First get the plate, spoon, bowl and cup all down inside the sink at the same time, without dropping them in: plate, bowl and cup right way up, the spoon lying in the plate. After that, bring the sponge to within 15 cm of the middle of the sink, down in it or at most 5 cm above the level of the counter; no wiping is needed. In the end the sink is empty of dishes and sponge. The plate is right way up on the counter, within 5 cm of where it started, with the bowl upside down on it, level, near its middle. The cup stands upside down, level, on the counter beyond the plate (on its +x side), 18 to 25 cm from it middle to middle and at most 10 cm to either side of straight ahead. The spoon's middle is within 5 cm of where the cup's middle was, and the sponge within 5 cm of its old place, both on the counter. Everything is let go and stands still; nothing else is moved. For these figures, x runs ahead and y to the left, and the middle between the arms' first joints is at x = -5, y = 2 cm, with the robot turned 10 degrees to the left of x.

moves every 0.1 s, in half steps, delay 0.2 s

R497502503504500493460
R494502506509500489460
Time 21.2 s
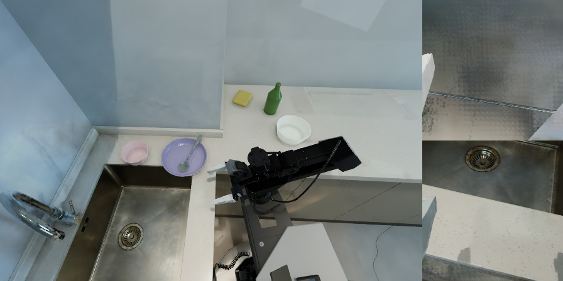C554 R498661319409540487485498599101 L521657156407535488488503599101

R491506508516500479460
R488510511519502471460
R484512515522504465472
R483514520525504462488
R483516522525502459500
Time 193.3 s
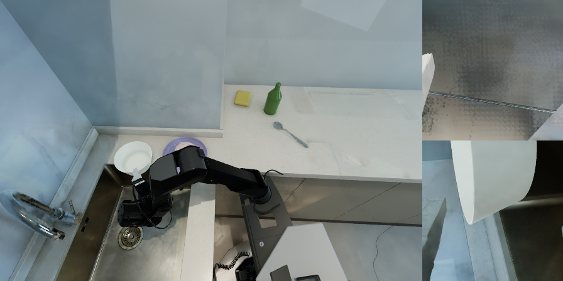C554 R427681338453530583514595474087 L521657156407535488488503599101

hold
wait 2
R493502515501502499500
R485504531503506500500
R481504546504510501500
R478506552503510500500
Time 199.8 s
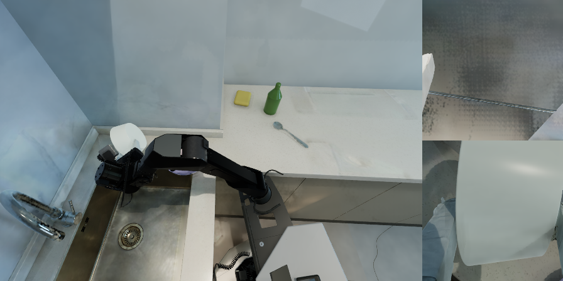C554 R417661363464526590576452544065 L521657156407535488488503599101

R499508499531478423490
R499508499524482438490
R503520500513490459490
R507530504506498477490
R513548510506500475490
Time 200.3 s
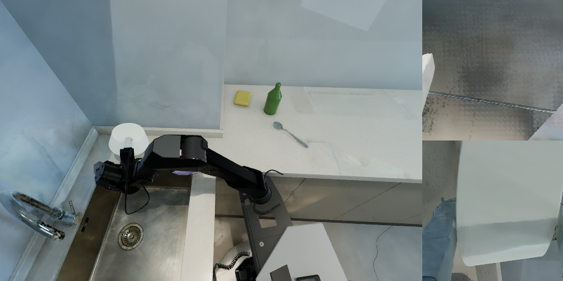C554 R417660363464526590516407533065 L521657156407535488488503599101

R515558513508502468490
R513546510506502477490
R508542509505502485490
R507538507503502489490
R507540507502502487490
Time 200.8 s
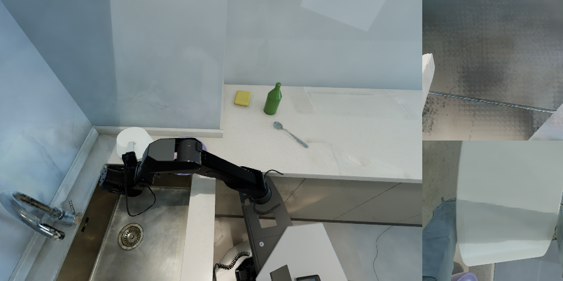C554 R419669364469527591498404528065 L521657156407535488488503599101

R507536507503500489490
R506528506503500492490
R504522504
R503522503
R503522503
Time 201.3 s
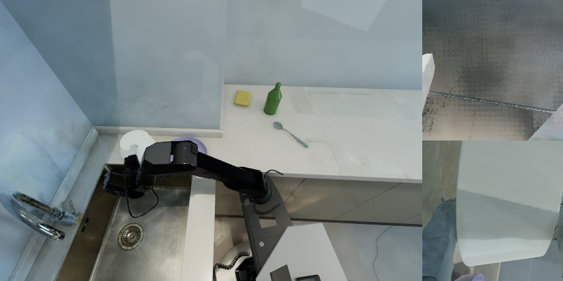C554 R420675365470528591493404527065 L521657156407535488488503599101

R503522503
R503522503
R503516503
R504510501
R504506501
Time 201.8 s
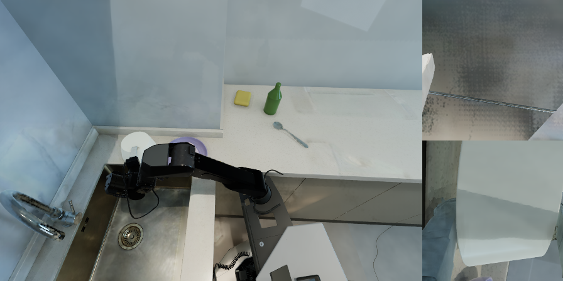C554 R420678365470527591493404526065 L521657156407535488488503599101

R501504501
R501504501
R503504503
R503506503
R501504501
R501504501
R504506501
R504506501
R501504501
R501504501
R501504501
R501504501
R501504501
R501504501
R501504501
R501504501
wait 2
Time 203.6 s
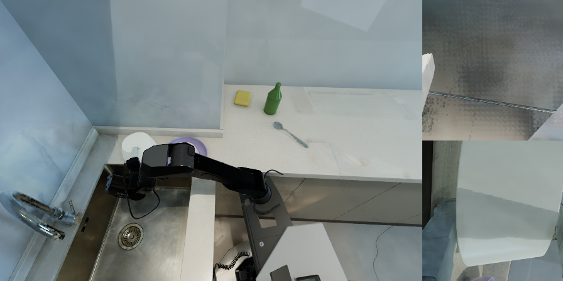C554 R420679365471528592492404526065 L521657156407535488488503599101

hold
R501500501500500497514
R501500501500500497508
R500500500500500500506
R501504499
R501506499
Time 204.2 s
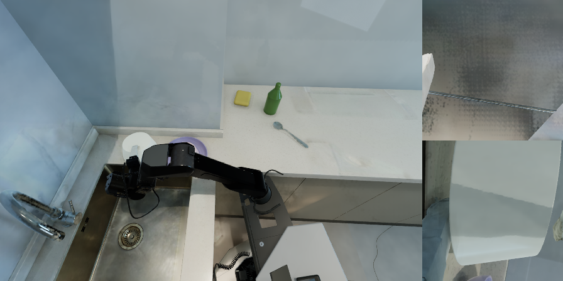C554 R420678366472527592492404526073 L521657156407535488488503599101

R500506497
R499502501492500497506
R499500504486500494506
R496496510478498491514
R494492511475498491511
R497492506475498491512
R500492500476500493507
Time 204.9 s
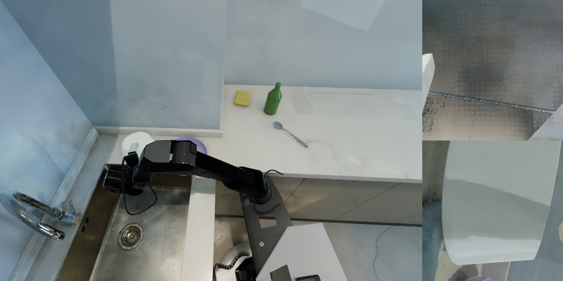C554 R420678367473537589489407535085 L521657156407535488488503599101

R504496487477500494507
R506496477482500495500
R506498472480498494505
R506498469480498494500
R509478461487500498500
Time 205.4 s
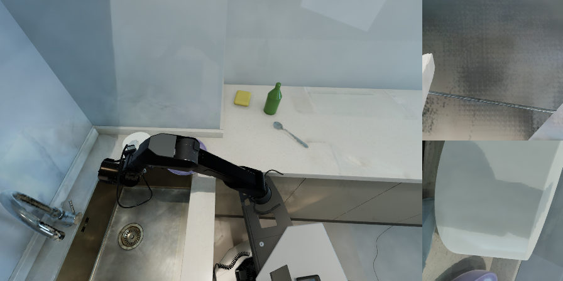C554 R421678366477555580483416552097 L521657156407535488488503599101

R509462452493498498500
R509450449
R508442453
R506452463
R503462472
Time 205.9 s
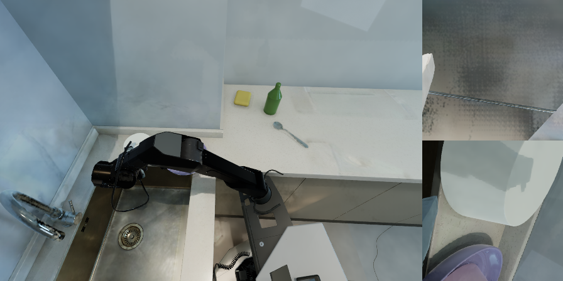C554 R424671357478561576481421558100 L521657156407535488488503599101

R503482483
R500494492
R501502496
R501504496
R501504496
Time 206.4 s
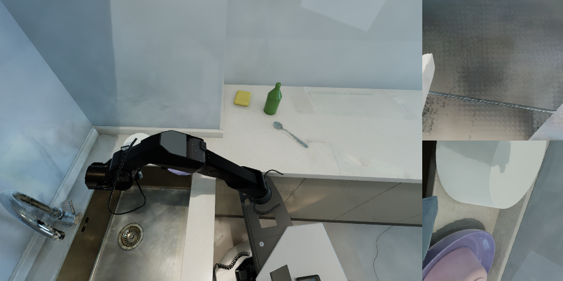C554 R424664353477561576481421558100 L521657156407535488488503599101

R501504496
R501504496
R501504496
R501502496
hold
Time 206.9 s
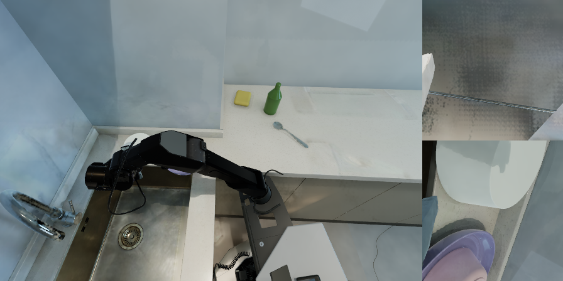C554 R424664353477561576481421558100 L521657156407535488488503599101

hold
hold
hold
hold
hold
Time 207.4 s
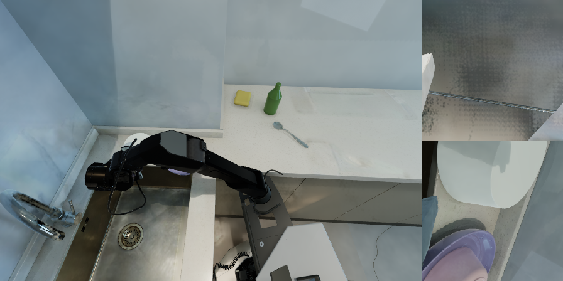C554 R424664353477561576481421558100 L521657156407535488488503599101

hold
hold
hold
